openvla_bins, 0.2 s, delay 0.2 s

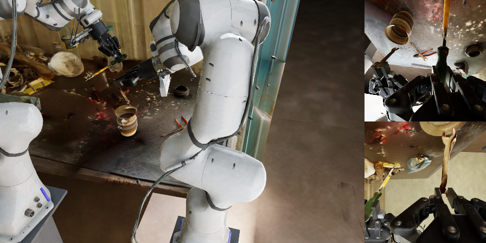R -244 -151 1233, -90 31 30, -8 57 -82, 21. L -261 -262 1342, 57 77 29, 25 -50 83, 20. Camera 897, 0 -78 -62

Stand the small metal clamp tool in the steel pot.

128 128 128 127 128 128 0 128 128 128 128 128 128 0
